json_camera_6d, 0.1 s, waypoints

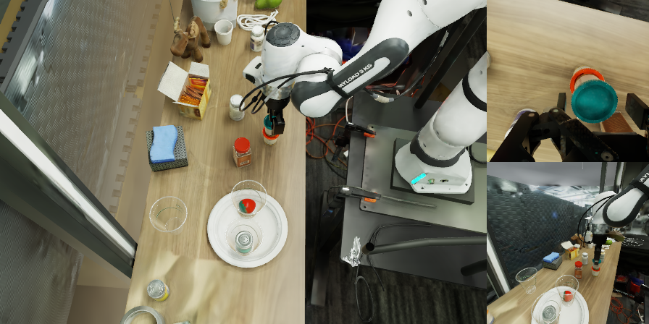R 84 -113 1158, 1 44 90, 13 89 -44, 66. Camera 1105, 0 -43 -90
{"arm": {"position": [0.084, -0.113, 1.158], "rotation": [0.991, -0.123, 0.055, 0.135, 0.888, -0.440], "gripper": 0.066}}

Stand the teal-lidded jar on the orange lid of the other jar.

{"arm": {"position": [0.084, -0.148, 1.089], "rotation": [0.990, -0.126, 0.065, 0.142, 0.892, -0.428], "gripper": 0.068}}
